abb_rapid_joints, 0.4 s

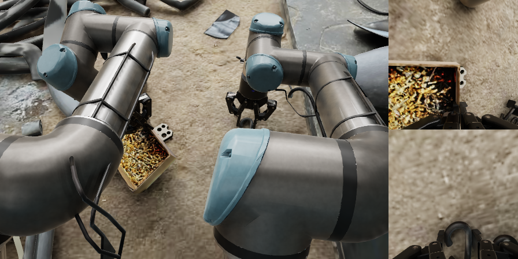R joints 83 -45 73 -104 -89 -174, 690 -131 15, -24 5 -97, -24 -97 0, 41. L joints 84 -44 62 -298 114 -45, 622 136 103, 12 -44 -89, 56 -71 42, 4. Camera 151 -4 860, 52 2 -85, 2 -100 -1
T_ROB_R: MoveAbsJ [82.5,-45.4,73.1,-103.6,-88.6,-173.9], vmax, fine, tool0;
T_ROB_R: g_MoveTo 41.3;
T_ROB_L: MoveAbsJ [83.9,-44.5,61.9,-297.9,114.5,-44.5], vmax, fine, tool0;
T_ROB_L: g_MoveTo 4.0;

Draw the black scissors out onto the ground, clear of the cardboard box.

T_ROB_R: MoveAbsJ [82.1,-45.8,72.9,-103.0,-88.7,-174.4], vmax, fine, tool0;
T_ROB_R: g_MoveTo 63.9;
T_ROB_L: g_MoveTo 0.0;
